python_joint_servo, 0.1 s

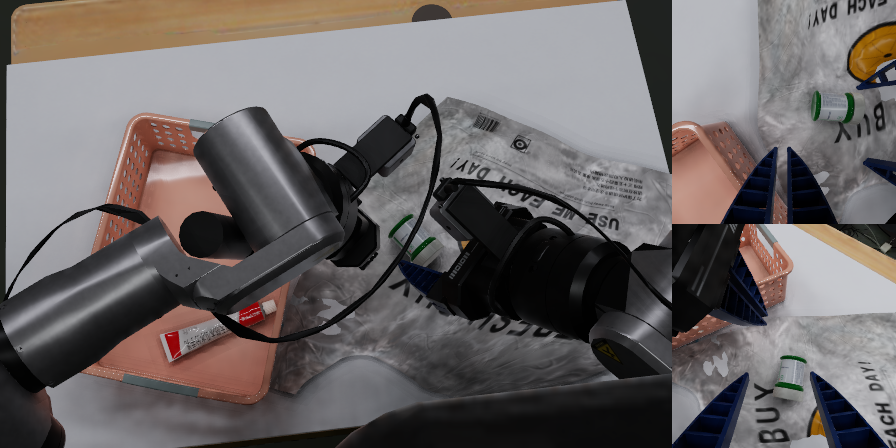R joints -5 -41 31 -117 142 -47 82, 345 -88 93, 47 52 -72, 72 -69 -3, 60. L joints -48 26 -55 -91 -138 -75 -104, 383 -7 83, 20 -25 -95, -76 -65 1, 10. Camera 127 33 920, 29 -3 -96, -11 -99 0
right.servo_j([-0.091, -0.711, 0.533, -2.037, 2.487, -0.819, 1.425])
right.gripper.move(0.060)
left.servo_j([-0.846, 0.457, -0.952, -1.592, -2.412, -1.308, -1.807])
left.gripper.move(0.010)

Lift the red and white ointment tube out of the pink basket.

right.servo_j([-0.237, -0.852, 0.584, -1.962, 2.141, -0.720, 1.167])
right.gripper.move(0.054)
left.servo_j([-0.838, 0.660, -0.927, -1.835, -2.277, -1.366, -1.738])
left.gripper.move(0.022)
